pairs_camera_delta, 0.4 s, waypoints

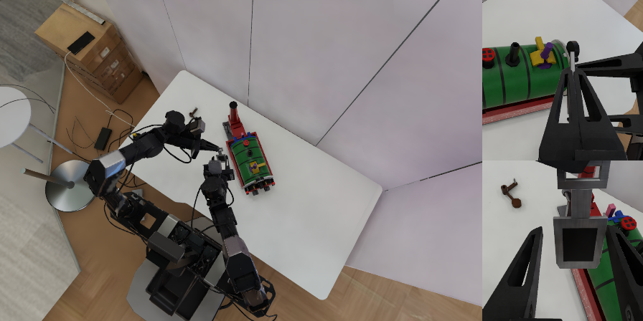R -79 -5 1056, -1 -81 58, 100 -6 -8, 47. L -93 -45 1020, 91 23 33, 0 82 -58, 3. Camera 1323, 0 -26 -97

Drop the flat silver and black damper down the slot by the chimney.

R: position x=+0 y=+26 z=-20 rotation rx=+0.4 ry=-0.2 rz=-0.1 grip=+1 | L: position x=+0 y=+0 z=+1 rotation rx=-0.1 ry=-0.2 rz=+0.0 grip=-3
